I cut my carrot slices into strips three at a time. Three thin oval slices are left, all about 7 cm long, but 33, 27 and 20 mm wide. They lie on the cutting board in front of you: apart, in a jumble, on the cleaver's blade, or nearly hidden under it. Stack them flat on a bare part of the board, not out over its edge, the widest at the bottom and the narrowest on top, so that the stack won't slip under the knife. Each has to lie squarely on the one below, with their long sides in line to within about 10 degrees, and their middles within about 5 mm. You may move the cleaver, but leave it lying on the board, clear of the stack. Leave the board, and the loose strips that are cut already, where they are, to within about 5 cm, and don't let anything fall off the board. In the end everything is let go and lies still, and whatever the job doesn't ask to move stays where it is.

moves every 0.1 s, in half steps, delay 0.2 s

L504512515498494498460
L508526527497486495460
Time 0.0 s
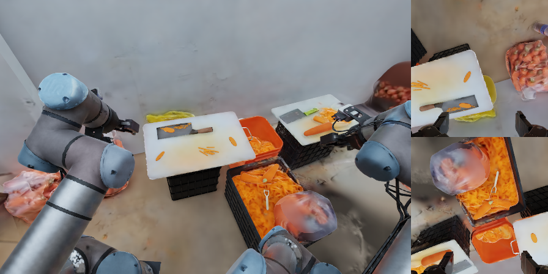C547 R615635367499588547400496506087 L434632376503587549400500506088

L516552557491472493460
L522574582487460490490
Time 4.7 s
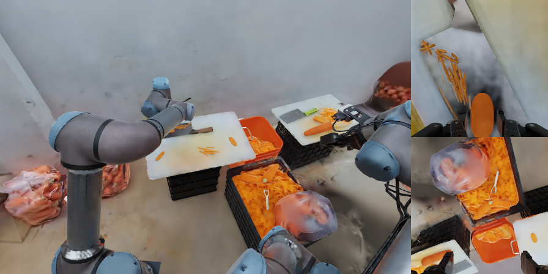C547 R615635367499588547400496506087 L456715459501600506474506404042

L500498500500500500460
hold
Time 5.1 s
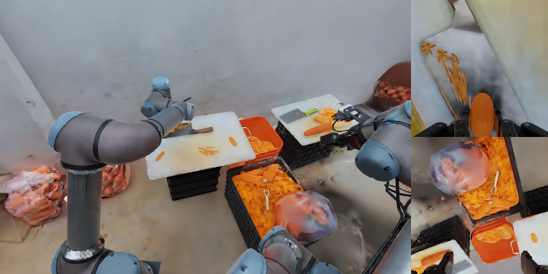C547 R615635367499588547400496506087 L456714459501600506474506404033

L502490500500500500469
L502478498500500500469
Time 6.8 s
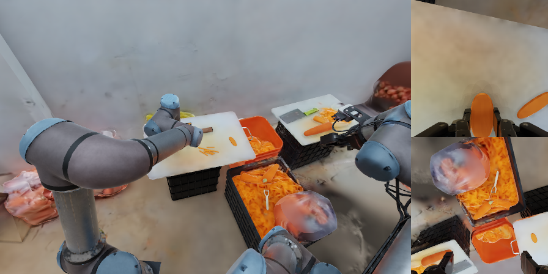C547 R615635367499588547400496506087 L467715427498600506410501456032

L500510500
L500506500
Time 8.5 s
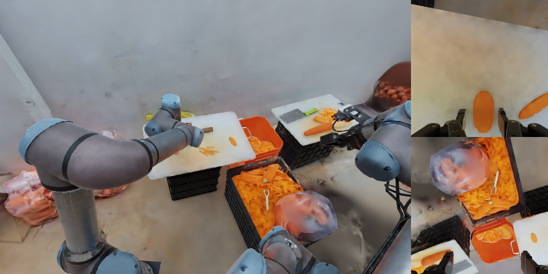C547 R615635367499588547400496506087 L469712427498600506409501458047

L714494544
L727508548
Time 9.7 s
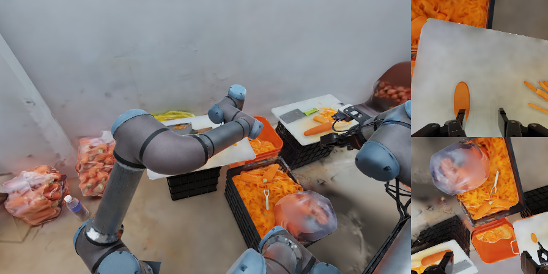C547 R615635367499588547400496506087 L537711443498600507409501458047

L524502504
L514502502
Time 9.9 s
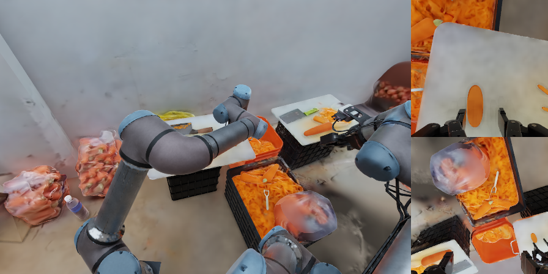C547 R615635367499588547400496506087 L544711444498600507409501458047

L506500499
L504500499
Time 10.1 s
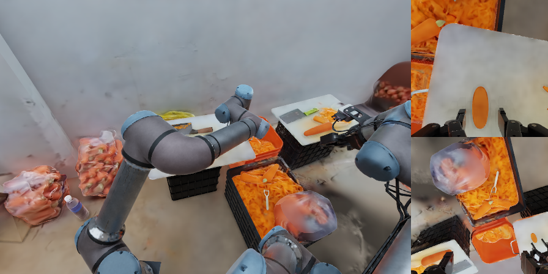C547 R615635367499588547400496506087 L545711444498600507409501458047

hold
hold
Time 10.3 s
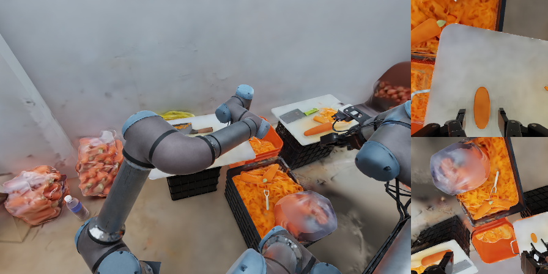C547 R615635367499588547400496506087 L546711444498600507409501458047

hold
hold
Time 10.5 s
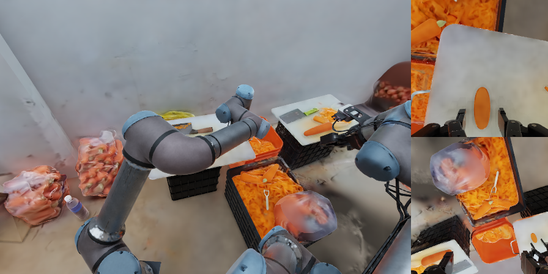C547 R615635367499588547400496506087 L546711444498600506409501458047

L500514500500500502489
L498526500500500500489
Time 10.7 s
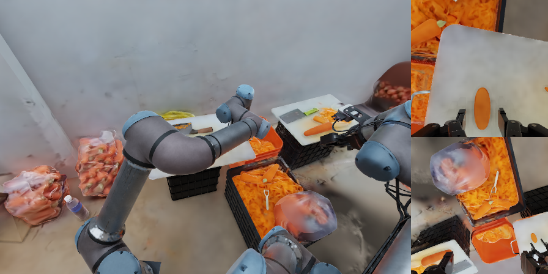C547 R615635367499588547400496506087 L546711444498600506409501458047

L498536502500500500489
L498542502
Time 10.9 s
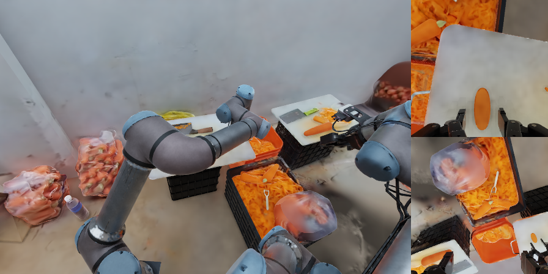C547 R615635367499588547400496506087 L546712444498600506409500458047

L500538502500500500494
L500532502
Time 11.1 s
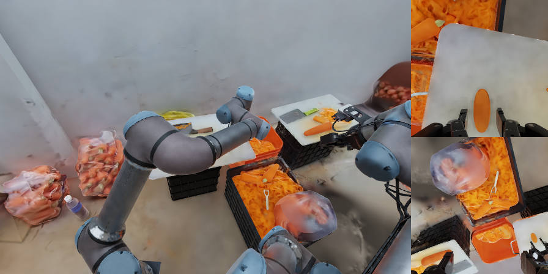C547 R615635367499588547400496506087 L546714444497600506409500458039

L500522502
L500514502
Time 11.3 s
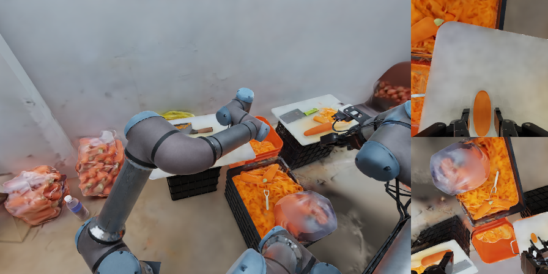C547 R615635367499588547400496506087 L546716444497600506409500458036

L498508502
L498504502
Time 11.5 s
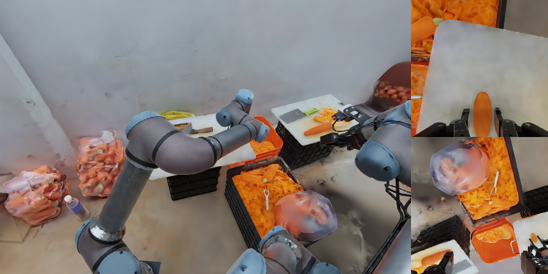C547 R615635367499588547400496506087 L546717444497600506409500458036

hold
hold
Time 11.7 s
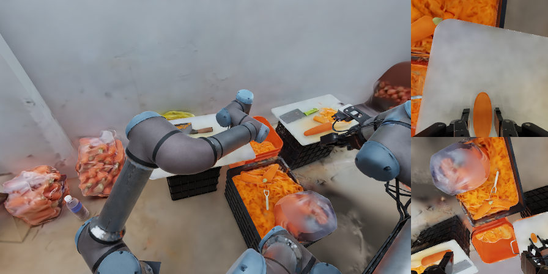C547 R615635367499588547400496506087 L546718444497600506409500458036

hold
hold
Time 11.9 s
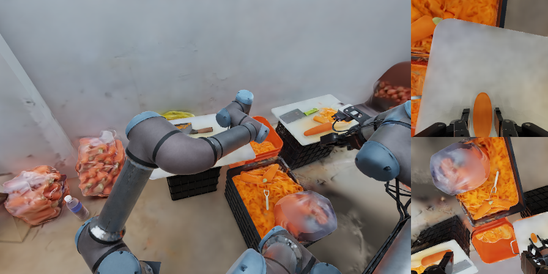C547 R615635367499588547400496506087 L546718444497600506409500458036

hold
hold
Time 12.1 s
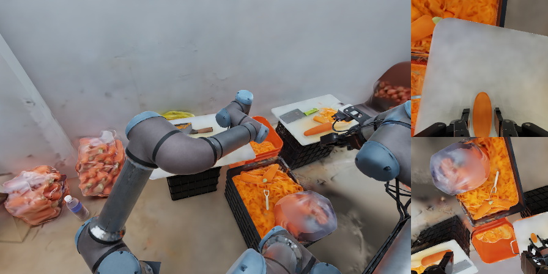C547 R615635367499588547400496506087 L546718444497600506409500458036

L500498500500500500465
L500498498500500500465
L500498500500500500465
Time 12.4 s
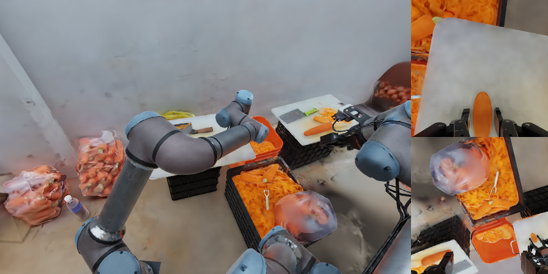C547 R615635367499588547400496506087 L546718444497600506409500458036

hold
L500498498500500500473
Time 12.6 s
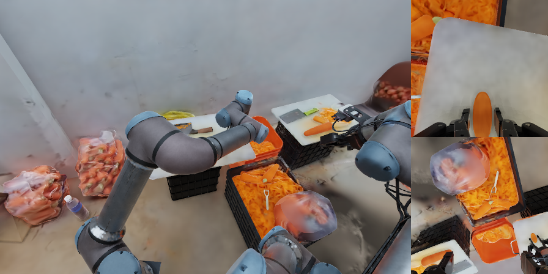C547 R615635367499588547400496506087 L546718444497600506409500458032

L500498498500500500475
L500486498500500500475
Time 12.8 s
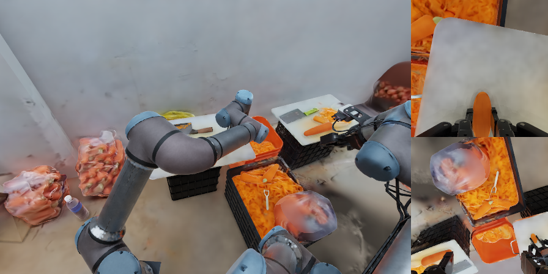C547 R615635367499588547400496506087 L546718444498600506409500458026

L501472496500500500475
L481446491
L463422488
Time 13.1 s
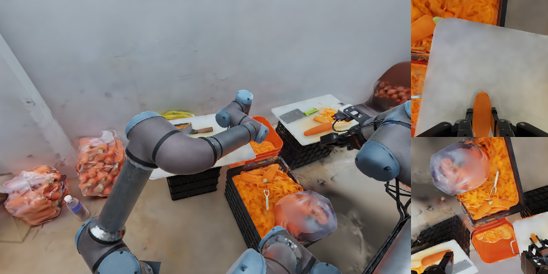C547 R615635367499588547400496506087 L546718444498600506409500458026

L414428481
L368446476
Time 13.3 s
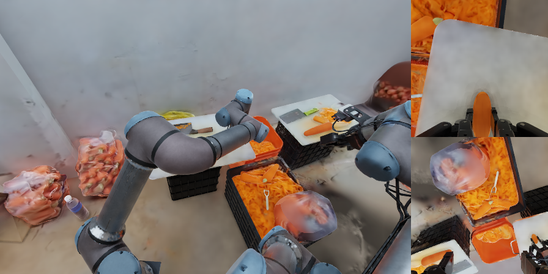C547 R615635367499588547400496506087 L545716444498600506409500458026

L332466471
L310480470
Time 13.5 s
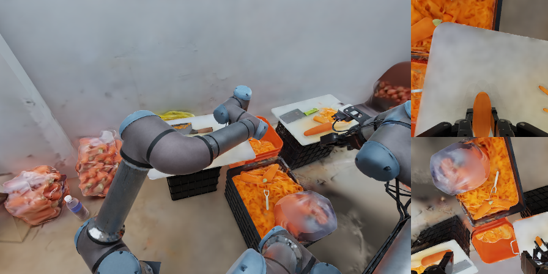C547 R615635367499588547400496506087 L541711443498600506409501458026

L299488468
L293494467
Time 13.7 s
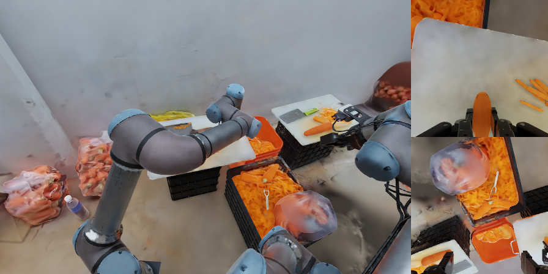C547 R615635367499588547400496506087 L532709441497600506409500458026

L291496467
L291498467
